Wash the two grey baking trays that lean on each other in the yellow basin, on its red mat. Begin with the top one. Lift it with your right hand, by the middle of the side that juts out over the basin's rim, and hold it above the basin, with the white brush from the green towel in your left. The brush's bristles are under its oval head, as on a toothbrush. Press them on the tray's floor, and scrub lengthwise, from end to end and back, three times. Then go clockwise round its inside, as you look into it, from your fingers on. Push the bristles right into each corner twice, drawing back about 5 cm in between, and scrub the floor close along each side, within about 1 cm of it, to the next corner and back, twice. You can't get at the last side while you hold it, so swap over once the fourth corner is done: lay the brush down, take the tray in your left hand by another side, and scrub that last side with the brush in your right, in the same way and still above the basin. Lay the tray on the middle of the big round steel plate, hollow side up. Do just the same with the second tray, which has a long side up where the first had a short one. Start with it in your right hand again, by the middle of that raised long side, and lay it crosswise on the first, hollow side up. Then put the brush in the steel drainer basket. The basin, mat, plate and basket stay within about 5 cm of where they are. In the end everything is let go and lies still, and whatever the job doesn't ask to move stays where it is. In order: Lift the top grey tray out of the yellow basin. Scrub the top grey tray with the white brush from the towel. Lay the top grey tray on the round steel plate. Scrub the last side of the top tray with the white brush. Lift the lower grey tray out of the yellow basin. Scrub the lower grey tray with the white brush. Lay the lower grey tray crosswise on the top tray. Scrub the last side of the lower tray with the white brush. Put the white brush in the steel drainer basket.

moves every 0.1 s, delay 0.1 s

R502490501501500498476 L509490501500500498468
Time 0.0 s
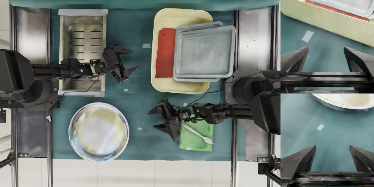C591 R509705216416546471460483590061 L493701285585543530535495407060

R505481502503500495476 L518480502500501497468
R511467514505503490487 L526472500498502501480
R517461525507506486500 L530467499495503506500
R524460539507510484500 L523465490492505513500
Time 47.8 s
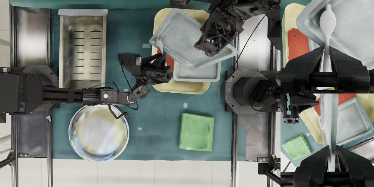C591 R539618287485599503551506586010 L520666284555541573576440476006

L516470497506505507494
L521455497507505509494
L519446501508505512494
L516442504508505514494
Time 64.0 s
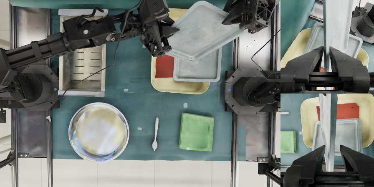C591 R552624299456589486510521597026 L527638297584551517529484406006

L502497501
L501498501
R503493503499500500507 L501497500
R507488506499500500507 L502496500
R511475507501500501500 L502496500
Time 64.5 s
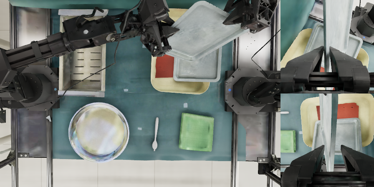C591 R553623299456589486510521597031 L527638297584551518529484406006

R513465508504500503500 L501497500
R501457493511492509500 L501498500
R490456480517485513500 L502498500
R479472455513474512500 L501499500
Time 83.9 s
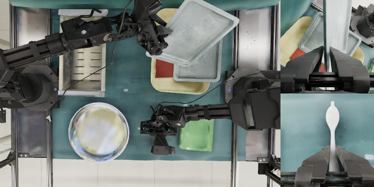C591 R515711196494580440400498507007 L523644298582554517539469413006

R499504503499503500494
R500500502
R501500502
R502500502
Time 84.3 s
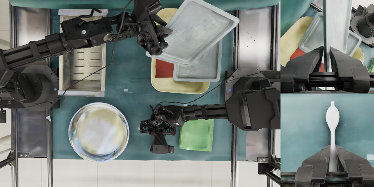C591 R515713196494580440400498508007 L523644298582554517539469413006

R501500502
R501500503
R501499503
R501499502
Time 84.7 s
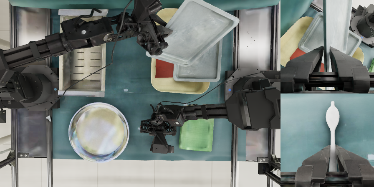C591 R515713196493579439400499509007 L523644298582554517539469413006

R500499502
hold
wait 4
R499499500500500500514
R499499500499500500512
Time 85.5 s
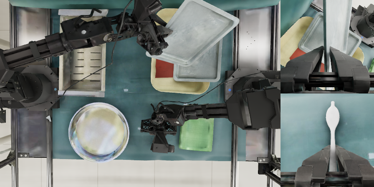C591 R516713197493579439400499509007 L523644298582554517539469413006

R499499500499500500509
R499499498
R500499497
R500499497
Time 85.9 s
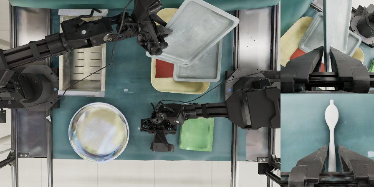C591 R515713197493579439400499509017 L523644298582554517539469413006

R498490497500500501520 L495497501499501499494
R495482497499500502520 L490496502498501499494
R502471501499500501511 L479496499493504499494
R509463505499501500500 L470494498489505498494
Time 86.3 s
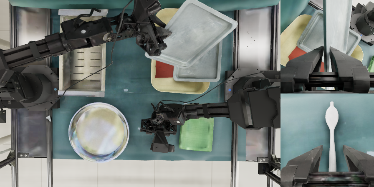C591 R516711197493579439400499510036 L522646297582555514537467413006

R527460516499504499500 L462493488482509498494
R541461527498506498500 L458493479478513498494
R554469538496509497500 L457493470476517498494
R562478545494512495500 L458494465477520499494
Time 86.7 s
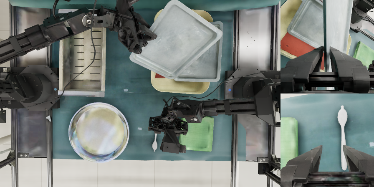C591 R526697203491577437401500514037 L509645293583556493526451417006

R563485551492515494500 L459500459477523502494
R560488554491517493500 L460505455478526504494
R552488556490520491500 L461508450480529507494
R546486556489523490500 L461508448481530508494
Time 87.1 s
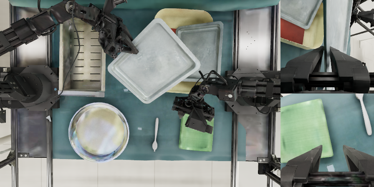C591 R547690220483572433405508531037 L495646280574553458507432427006

R538485555488527488500 L463512448483531509494
R533485554488530486500 L465516450485531510494
R529484552487533485500 L468519450487531511494
R526483552487536484500 L470521448489531512494
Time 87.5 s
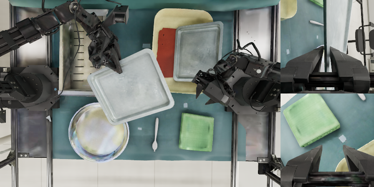C591 R559683240468566432423524559037 L483649264548550428491421439006

R525484551485540483500 L472522450491531512494
R525485550484542483500 L474522452493530512494
R526489547482544484500 L477523455494528511494
R526491544481545485500 L478524457495527510494
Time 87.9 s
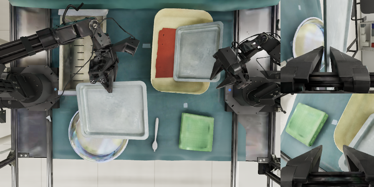C591 R568677258447563443467547582037 L473657248513549414483416449006

R525495540480546486500 L481524460496526509494
R525498537479545488500 L482524462497525509494
R526502535478545490500 L484525464498524508494
R526505533477546491500 L485525465498523508494
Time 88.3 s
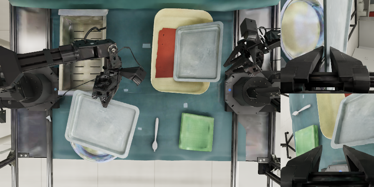C591 R577674273430562465523566571037 L467666234483548414478413456006

R526509532476546494500 L487529465498522507494
R526513531475546496500 L488533465499523507494
R520518527477542498500 L490536467499522505494
R514521523481536500500 L491539469499520504494
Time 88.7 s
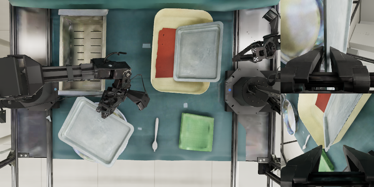C591 R587677284422562491558577527037 L463677223458548422473412460006

R504520514487523501500 L494535476498515503494
R497519508491513501500 L496531481498510502494
R494516503495506501500 L498524486499505502494
R492514500497502501500 L500519490499503501494
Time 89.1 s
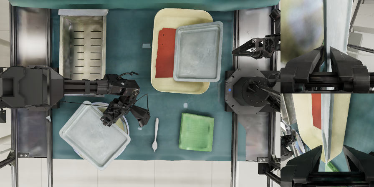C591 R589682289422562506562578500037 L462690215446548431469412464006

R494510498 L499510494
R495506498 L497503496498502502494
R497505498498499501500 L497499497497501502494
R498504498497498501500 L496498497497501502494
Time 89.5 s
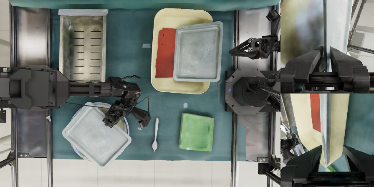C591 R588684289422562507562578498037 L463694214446549432468413463006

R498504497497498501500 L497498497497501502494
R498504497498498501500 L496497497497501502494
R499502498 L497498498498501502494
R499502499 L497499498
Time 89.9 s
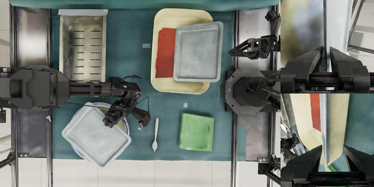C591 R587685289422562506562579498037 L462694213445547431468412464006

hold
hold
hold
hold
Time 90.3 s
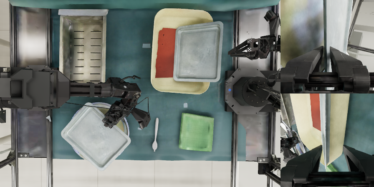C591 R587685289421562505561579498037 L462693213444547431469412465006

hold
L498506500
L497512500
L497517499
L498519500
L499517500
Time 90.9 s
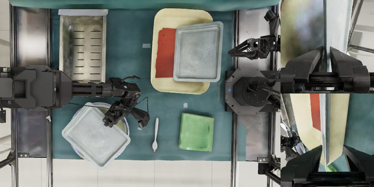C591 R587685289421561505561579498037 L461697213444546431469411466006

L499515500
L498508500
L499502500
L498498499500500499514
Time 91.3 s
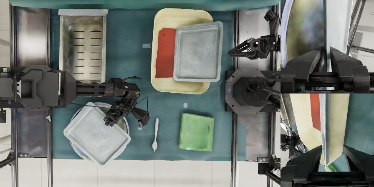C591 R587685289421562505561579498037 L461701213444546431469411466006

L498495499501500499510
L499495499504500496517
L501494500508500492510
L503495502513500488507
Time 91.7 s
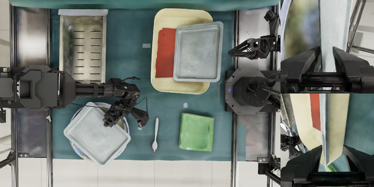C591 R587685289421562505561579498037 L461701212445548432468412464022

L504498505516500485500
L505501507517500484500
L506504508516499484500
L505507507513500487500
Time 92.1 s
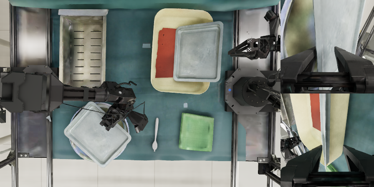C591 R587685289421562505561579498037 L462701213454566441456425450026

L503509505510500491500
L502507504507500494500
L502504503504500497500
L502501502502500498500
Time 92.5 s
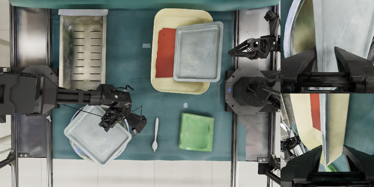C591 R587685289421562505561579498037 L463705214459575448450434444026

L502500502
L502500502
L502500502
L502499502
L502499502
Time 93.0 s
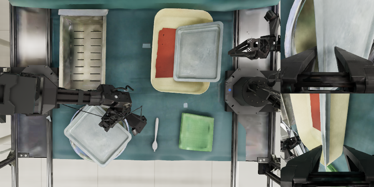C591 R587685289421562505561579498037 L463705214460576449449435443026

L501498501
L501498501
hold
hold
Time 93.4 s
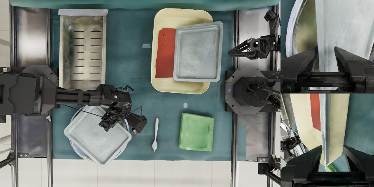C591 R587685289421562505561579498037 L463705215461577449449436443026

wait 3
L505493504
L509487509500499499500
L517475513498501497500
L524468516497502497500
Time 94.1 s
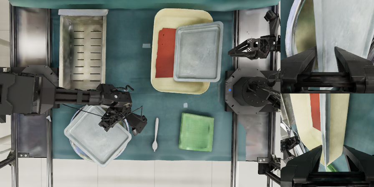C591 R587685289421562505561579498037 L464702216460576449449436443026

L542464507490509488500
L557464496483514479500
L569476481477519470500
L574487471474521465500
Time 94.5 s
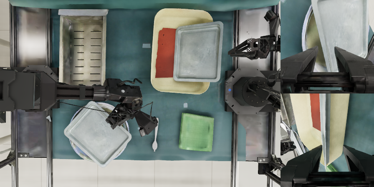C591 R587685289421562505561579498037 L478690217467575443431440460026

L575497463473521462500
L574501459474519460500
L567511460477516462500
L560520463480514464500
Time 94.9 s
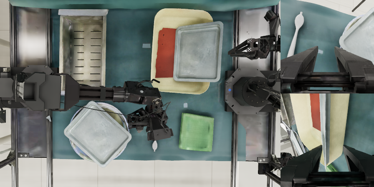C591 R587685289421562505561579498037 L503689206484567427404473496026

L540527475487508477500
L521530485493504489500
L510519493496501496500
L505509496498500498500
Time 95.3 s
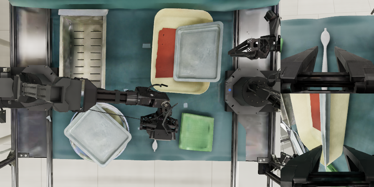C591 R587685289421562505561579498037 L515698198492559420400499509026

L504501496
L503499497
L503499497
L503499497
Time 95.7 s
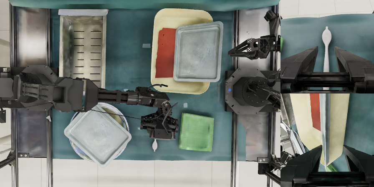C591 R587685289421562505561579498037 L516699198493558419400500508026

L502500498
L501500498
hold
hold
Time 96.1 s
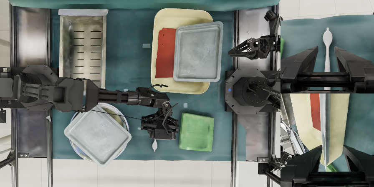C591 R587685289421562505561579498037 L516699197493558419400500508026

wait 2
R491505500499500499500 L499511500
R482510500 L498521499
R473514498 L498529499
R471515498498501500500 L497534498
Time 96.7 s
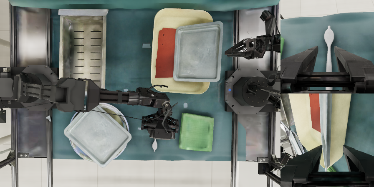C591 R583687289422562504562578499037 L517703197494558419400502509026

R476513499 L497529499
R482511500 L497524499
R490507501 L498513500
R496504500 L498507500
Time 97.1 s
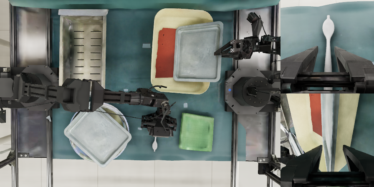C591 R575691289422562504562578497037 L516712197494558419400501508026

L498503500
L498501500
L498501500
L498501500
hold
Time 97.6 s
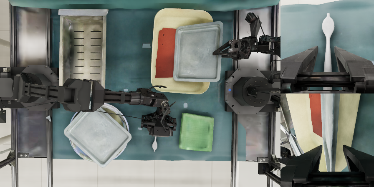C591 R575692289422562504562578497037 L516713197494558419400501508026

hold
hold
hold
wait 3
R500499500500500500462 L500499500499501500473
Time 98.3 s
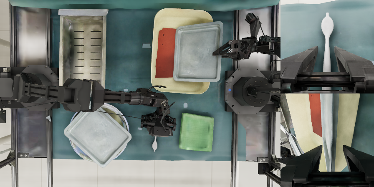C591 R575692289422562504562578497037 L516713197493558419400500508026

R500499500500500500462 L500500500499501500473
R500499500500500500477 L501500500500500500486
R500500500499500500490 L502500501500500500494
R500499501500500500490 L502501501500500500494
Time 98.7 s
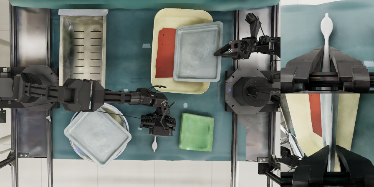C591 R575692289422562504562578497011 L515713196492557418400500509006

R500500501500500500490 L501500501500500500494
R499491502500500501490 L501489501
R498482504501500502490 L501477500501500499494
R495462504501500507490 L503464505507496501494
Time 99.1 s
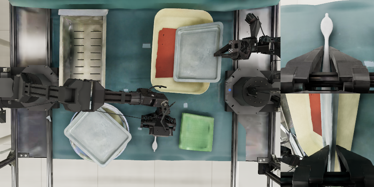C591 R575691289422562503562578496011 L515713196492557418400499509006

R493446504502500512490 L505453509514493501494
R491435502503495515490 L508449521526485501494
R489430502504489516490 L510453529535478501494
R486435501505480509490 L513457539539471497494
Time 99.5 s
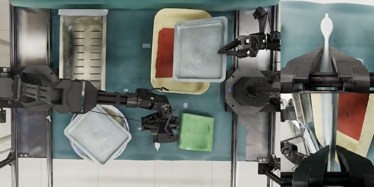C591 R572674288414551500551586498011 L517701202498573432400492494006

R483442501507474501490 L514461545540468493494
R479451499509467492490 L516461550538466487494
R476456498511463487490 L516460553537465483494
R474460500515463482490 L516456553533466477494
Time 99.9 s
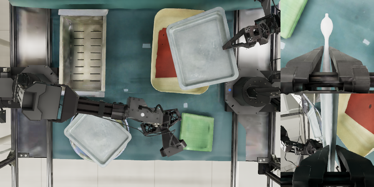C591 R567656288419553476550584519011 L522691217521595477412509453006

R472461501517464480490 L516453554531467473494
R470463502521467478490 L516449552528472469494
R468464502523469478490 L515447549527476466494
R467465503525474480490 L514447546525481464494
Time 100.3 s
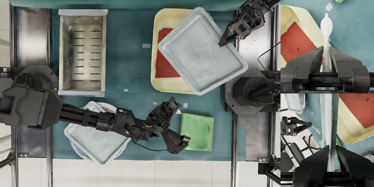C591 R558644288451577459555563555011 L527679235547585525447550432006

R467465503526478482490 L513446542525485464494
R468466503527484484490 L512444538523491463494
R469466502527488486490 L510443535522495464494
R473470502524493490490 L510445534521500464494
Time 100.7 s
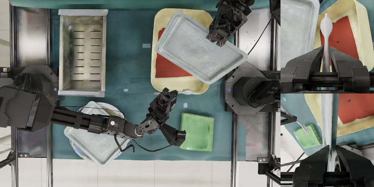C591 R548634289483595475549530582011 L532664250567549556489581442006

R477473503521497494490 L510449536521502465494
R485480503515499498490 L515456539518506469494
R491486503509500500490 L518463540517509473494
R496492502505500501490 L519479538512508484494
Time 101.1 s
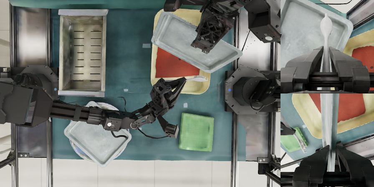C591 R541629289495600494546508589011 L537649262580507560524587457006

R498494501503500501490 L517496535509505494494
R498494500 L511503521505502499494
R498493499502500503490 L506499509503501499494
R497493499502500503490 L503497501
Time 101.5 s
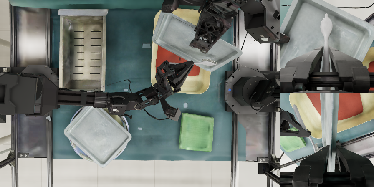C591 R541629290497600495546506589011 L541647273582495556530588463006

R498493500502500503490 L503497498
R498492500502500503490 L502497499
R498493500502500503490 L502497499
R499495499 L502497499
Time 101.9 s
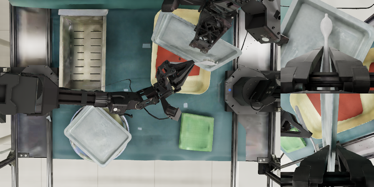C591 R540628290496600495546506589011 L541646273583494556530588464006

R500496499
R501496499
R501497499
R501498499
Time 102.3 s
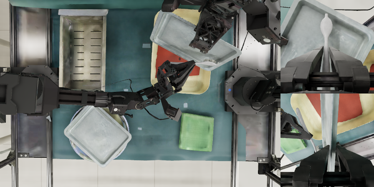C591 R540627290494600496546506589011 L542646273583494555531588464006

hold
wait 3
L500501505501499500494
L502501508501498499494
L506501514
